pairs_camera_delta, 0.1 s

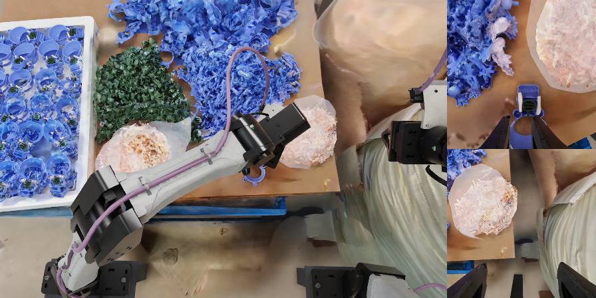R 328 -23 566, 0 -17 99, 100 0 0, 55. L 87 -10 742, 15 -4 99, 91 40 -12, 16. Camera 807, 0 -31 -95

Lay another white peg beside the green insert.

done
